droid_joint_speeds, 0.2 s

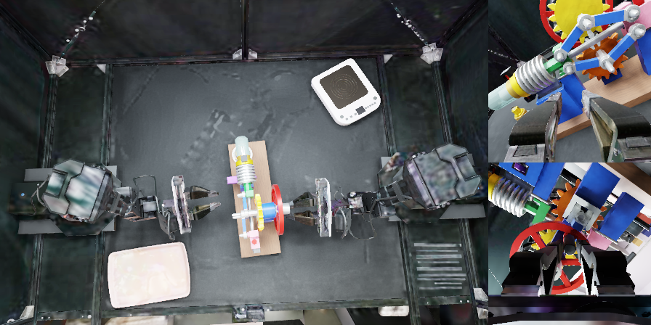R joints 17 21 68 14 -89 -28, -64 -91 109, -7 100 -1, -87 -7 -50, 15. L joints -16 24 67 -21 -93 31, -27 98 102, 9 -100 1, -86 -8 -50, 19. Camera -158 24 1053, 23 -1 -97, -4 -100 0

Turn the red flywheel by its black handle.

[0.12, -0.04, -0.01, 0.12, 0.04, -0.02, 1.00, 0.00, 0.00, 0.00, 0.00, 0.00, 0.00, 0.63]
